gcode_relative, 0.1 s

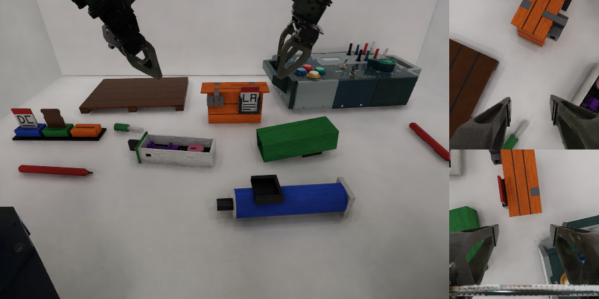R 454 -92 125, 3 40 -92, 99 -13 -2, 67. L 408 175 139, 26 -43 -87, -87 -49 -2, 37. Camera -111 29 324, 80 1 -60, 0 -100 -1

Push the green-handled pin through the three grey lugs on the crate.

T1 G91 G1 X0.2 Y1.9 Z-2.2 A0.0 B-0.1 C1.2 S67.4
T2 G91 G1 X0.2 Y8.8 Z-2.2 A0.0 B0.2 C-1.2 S37.2
